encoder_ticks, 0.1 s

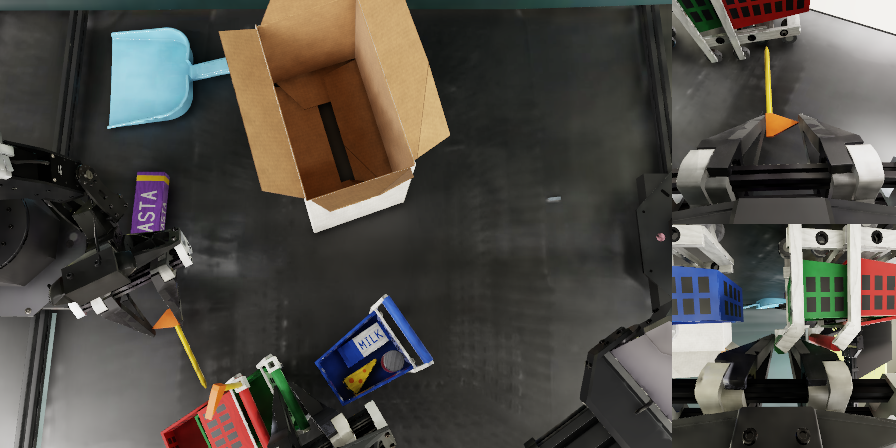R joints 38 53 -41 -59 89 -74, -199 76 128, 74 45 -50, -50 86 4, 11. L joints 15 -3 73 -86 49 156, -105 253 51, -68 -36 -64, -45 89 -2, 32. Camera -165 8 802, 24 3 -97, 1 -100 -3
2475,2651,1580,1376,3063,1211,11,2217,2012,2882,1071,2601,3820,32

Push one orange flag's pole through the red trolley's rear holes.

2475,2651,1580,1376,3063,1211,0,2224,2035,2850,1096,2606,3802,22
